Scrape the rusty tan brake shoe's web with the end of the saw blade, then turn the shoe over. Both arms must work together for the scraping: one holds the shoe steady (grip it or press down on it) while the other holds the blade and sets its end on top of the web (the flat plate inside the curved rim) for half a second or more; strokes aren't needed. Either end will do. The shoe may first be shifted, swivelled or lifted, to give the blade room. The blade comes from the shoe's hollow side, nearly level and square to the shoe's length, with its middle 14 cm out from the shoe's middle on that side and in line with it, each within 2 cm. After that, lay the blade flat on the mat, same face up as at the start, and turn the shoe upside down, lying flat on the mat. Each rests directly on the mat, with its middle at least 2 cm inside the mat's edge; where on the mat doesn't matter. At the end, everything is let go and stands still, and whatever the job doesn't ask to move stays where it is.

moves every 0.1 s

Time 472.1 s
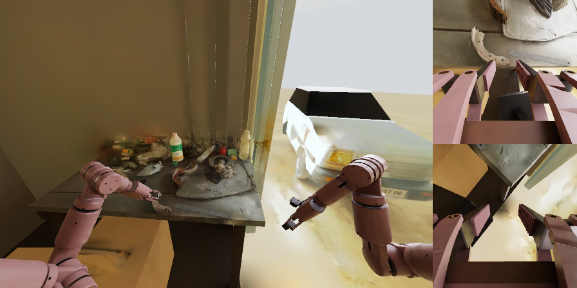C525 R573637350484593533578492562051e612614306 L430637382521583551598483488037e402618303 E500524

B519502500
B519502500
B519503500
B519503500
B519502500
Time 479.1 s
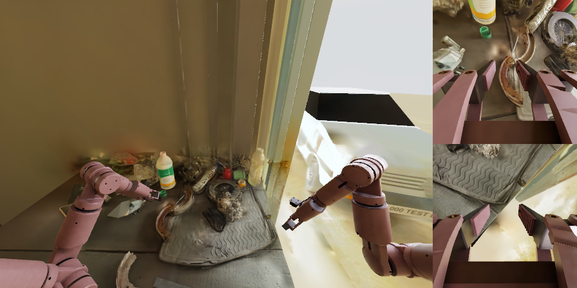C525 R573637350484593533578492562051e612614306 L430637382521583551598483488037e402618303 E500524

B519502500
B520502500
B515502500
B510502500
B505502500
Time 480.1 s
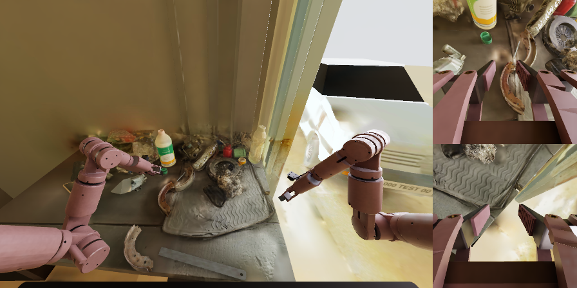C541 R573633347484593532578492562051e612610303 L430633379520583551598483488037e401614299 E500536

E500604
E500533
hold
hold
hold
R494502495499499499500 L498501495498499500500
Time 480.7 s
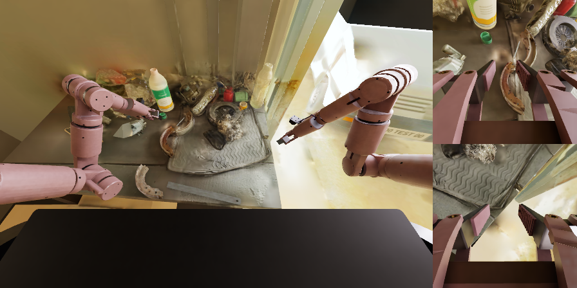C555 R572629345485593532578492562051e611607302 L429630376520584551598483489037e402611297 E500554

R487503490499497498500 L497502490497499501500
R473506481497493497500 L495503480495498502500
R461509473496490497500e482496503 L493504471493497502500
R456510469496488496500e480494503 L493504465491497502500
R456511468495487495500 L492505460490496502500
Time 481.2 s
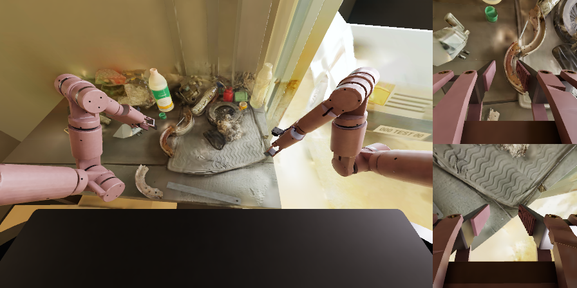C555 R555634332486596523566491575051e601605302 L425632361514591540599486496037e404611297 E500554

R454511468495488495500 L490506458489496503500
R454510468495489496500 L491505459490496503500
R453510467495488496500 L491505459490496503500
R454511467495488495500e468490497 L492505459489496502500
R455510468495488496500e469488497 L491505459489496502500
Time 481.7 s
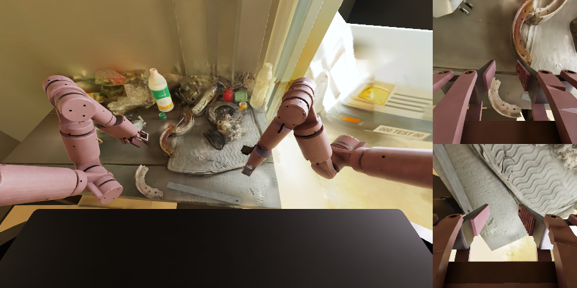C555 R530640315491599511548494588051e582602299 L422635339509597521599489508037e402611297 E500554

R456511468495487495500 L485507455489497505500
R455510468495488495500 L484507458490498505500e454488509
R455510467495488496500 L487507460490497504500
R459512470496489496500 L490510467492497503500
R462513472496491496500 L493513475493498502500e482501494
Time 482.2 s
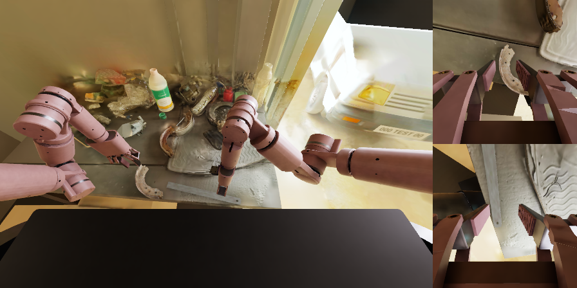C555 R507647298498600501527499596051e565596292 L416640318501600503599498516037e381608299 E500554

R476519482497494498500 L496516484495499501500e476498494
R489525490499497499500 L496517493
R496520496 L497513496
R500513498e504500504 L499509498e481492501
R500506499e503497505 L499504499e484490504
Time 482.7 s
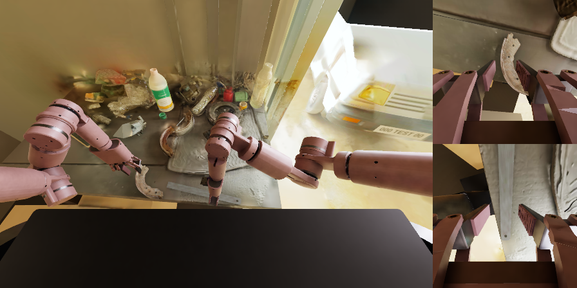C555 R501656294499600500523500597051e561596289 L415647314501600500599499516037e372607297 E500554

R501501501 L495501501
hold
hold
R500506502 L499506499
R500512503 L497512498500499501500
R501513501 L496516498e483496495
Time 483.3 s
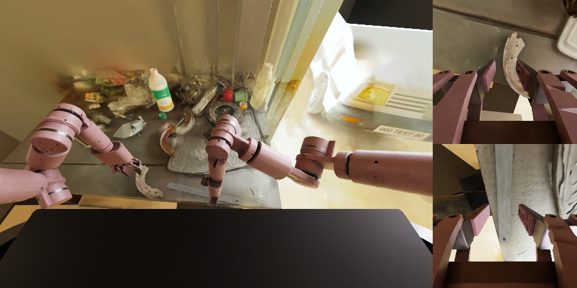C555 R501659295499600500523500597051e562596289 L414650314501600500599499517037e369607295 E500554

R500513501499501499500 L498518498e481495494
R500510501 L496515499
R501506500 L498511499
R500502500 L499505499
hold
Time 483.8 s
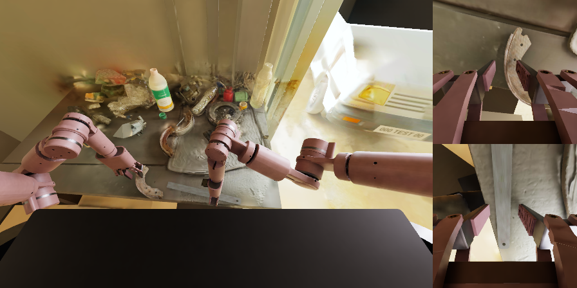C555 R501663295500600499524501597051e563597289 L414656313500600500599500517037e364606293 E500554

hold
hold
R500500500500499500460 L500500501500500500464
R500500500500500500460 L500500500500500500464
R500500499500500500463 L500499500500500500477
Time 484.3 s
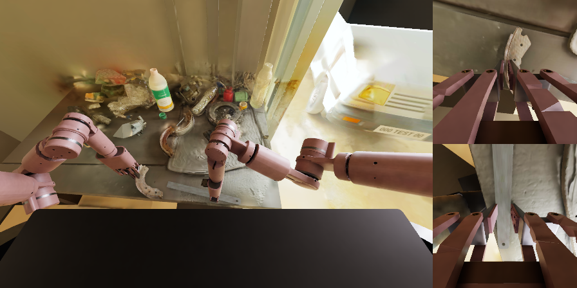C555 R501663295500600499524501597024e563597289 L414656314500600500598500517007e364606293 E500554

R500500500500500500477 L500499500500500500494
R500500500500500500477 L500500500500500500494
R500500500500500500477 L500500500500500500494
hold
hold
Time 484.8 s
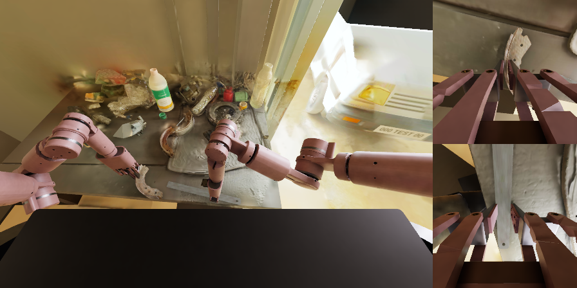C555 R501663295500600499524501597024e562597289 L414656314500600500598500517007e364606293 E500554

hold
hold
hold
R500494500 L500495500
R500488500 L500491500
R503478502500499500490 L501482501
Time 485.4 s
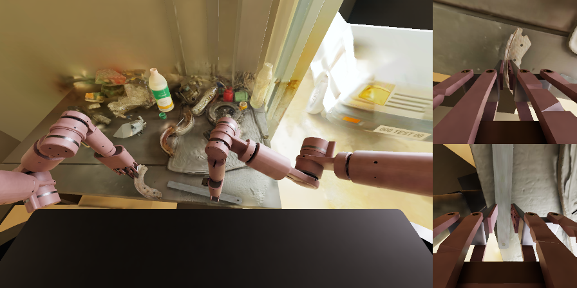C555 R502660295501600499523501597024e563596290 L413653313499600500599501517007e365605295 E500554

R505469504 L502475501
R513468514501496500490 L512476503501504499494e506479526
R522470522501493499490 L521478505501507499494e509475531
R529472528500492498490 L529482507500510500494
R532472531500491498490 L539486507500513500494
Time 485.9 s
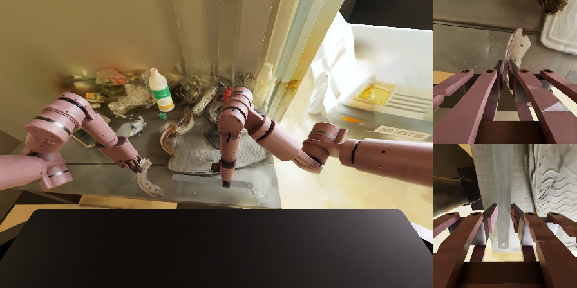C555 R513644305503600499511501599023e567590299 L423642315500600500600500505007e373596307 E500554

R535473532501492498490 L542487508501513500494
R534473532500492499490 L542487508501513500494e533478524
R530476531500492498490e523479527 L540491511500513500494e530478520
R527478530501493498490e522476525 L537493516501513500494
R513487526501495499490 L535497520500511500494
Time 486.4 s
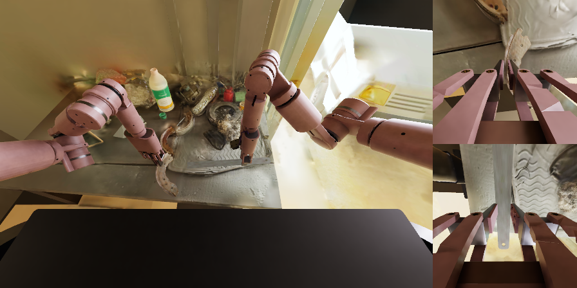C555 R528631321506600500496500600023e577581312 L445638321499600500598501479007e391588317 E500554

R498497521500497499490 L534500523500511500494
R493501512 L534501525501510500494
R492503506 L534501524500510500494e531492503
R495502503 L532501523500510500494e531492501
L532502523500510500494
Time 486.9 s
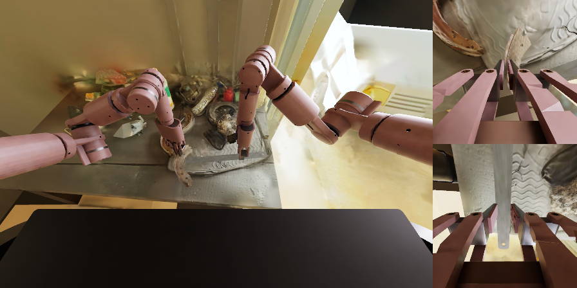C555 R526632326507600500494501600023e576577313 L463639334499600500591501459007e406582320 E500554

L523501516500507500494
L514500510500504500494
Re504496503 L507500505
Re504496503 L502499502e503503498
Le502504498
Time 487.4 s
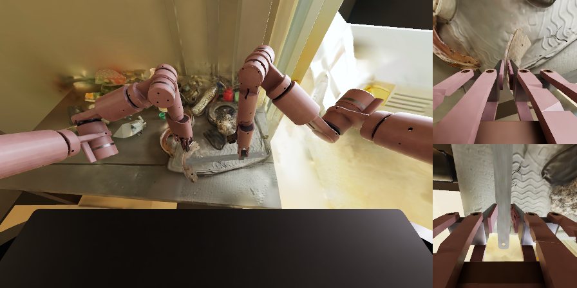C555 R526632326507600500494500600023e576576313 L468639338499600500589501454007e412579320 E500554

hold
hold
hold
hold
hold
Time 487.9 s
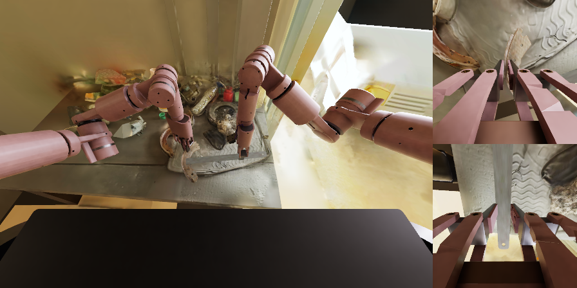C555 R526632326507600500494500600023e576576313 L468639338500600500589500454007e412579320 E500554

R500504501500501500490
R499509502500502501490
R499514502500502501490
R500516502500503500490
R500513501
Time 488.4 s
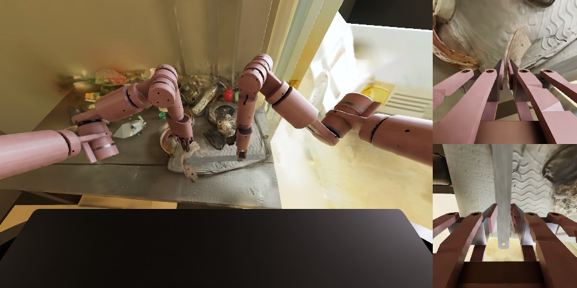C555 R525637327505600500497500600024e577579313 L468639338500600500589500454007e412579320 E500554

R500510500
R500507499
R500505499
R500503500
hold
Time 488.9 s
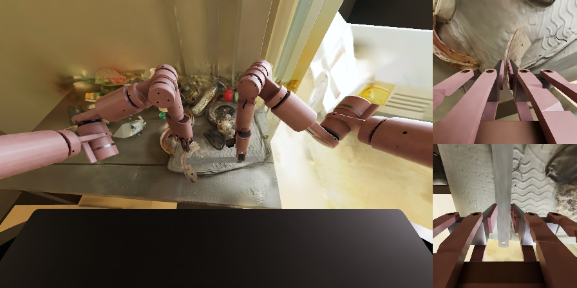C555 R525640327505600500498500600024e578581312 L468639338499600500589500454007e412579320 E500554

hold
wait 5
R504496500 L499500500
R508492500 L498500500
R517493501 L493499500
R526494501 L489498500
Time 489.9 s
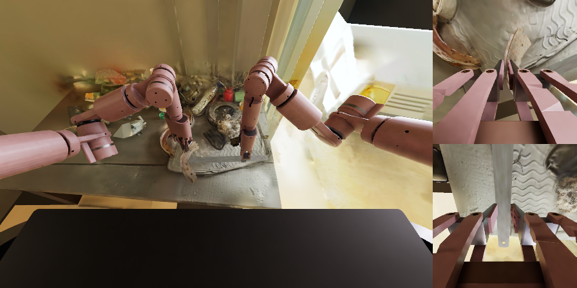C555 R531638327506600500497500600024e581581313 L467639338500600500589500454007e410580320 E500554

R514503505500499500490 L486496501500500496494
R498511507500498500490 L483494502500500492494
R475516509500497500490 L490492505500499484494
R456520512500495500490 L499491506500499477494e456526487
R452520510500495500490 L501491506500500475494e456530480
